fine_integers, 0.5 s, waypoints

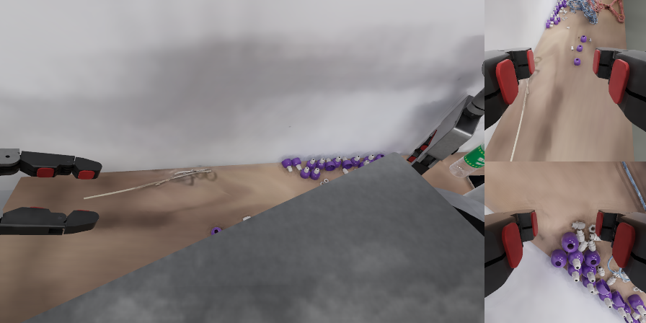R 268 -759 46, -1 2 -100, -40 92 2, 106. L 471 189 309, -13 -78 -61, -98 19 -4, 106. Base. Head -25 55. Camera 126 -28 778, 50 -22 -84, -42 -91 -1
26833,-75864,4594,6341,-30671,-285,10600,47137,18861,30884,14756,-18292,7659,10600,0,0,0,-4360,9598

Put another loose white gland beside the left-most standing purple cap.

27121,-76570,4669,6099,-30789,-155,10576,47143,18850,30878,14751,-18298,7670,10556,0,0,11,-4343,9573
